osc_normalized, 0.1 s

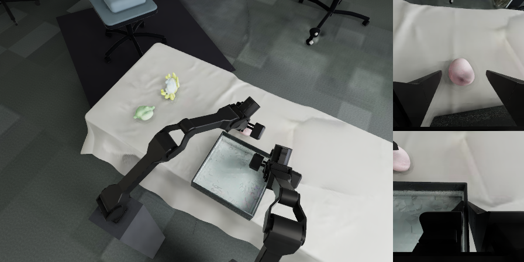R 449 -188 41, 58 -1 -82, 0 -100 1, 3. L 565 -6 61, 56 -14 -81, -10 -99 11, 86. Camera -52 -110 996, 45 25 -86, 49 -87 0

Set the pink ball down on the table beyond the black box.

[0.000, 0.000, 0.000, 0.000, 0.000, 0.000, 1.00, -0.009, 0.005, 0.031, 0.000, 0.000, 0.000, -1.00]
